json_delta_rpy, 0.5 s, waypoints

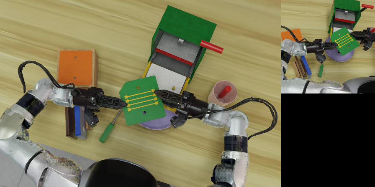R 281 1 217, 5 100 -1, 1 -1 -100, 23. L 226 81 212, 14 -99 1, 0 1 100, 3. Camera 73 -18 978, 25 8 -97, 31 -95 0

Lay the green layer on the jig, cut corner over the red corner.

{"right": {"position": {"x": -2.3, "y": -45.5, "z": -5.2}, "rotation": {"roll": 0.4, "pitch": -0.1, "yaw": -4.1}, "grip": 0.29}, "left": {"position": {"x": 0.1, "y": 0.3, "z": 0.7}, "rotation": {"roll": -0.2, "pitch": -0.1, "yaw": 0.0}, "grip": 0.00}}
